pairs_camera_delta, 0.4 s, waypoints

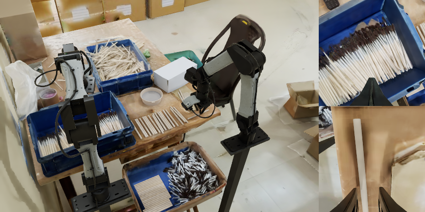R 203 23 1409, 0 73 69, -50 -60 63, 26. L -292 -44 1112, 0 41 91, 100 0 -1, 0. Camera 981, 0 -74 -67

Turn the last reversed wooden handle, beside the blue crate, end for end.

R: position x=+7 y=+21 z=+8 rotation rx=-3.5 ry=+2.2 rz=-2.4 grip=+1 | L: position x=+0 y=+0 z=+0 rotation rx=+0.0 ry=+0.0 rz=-0.1
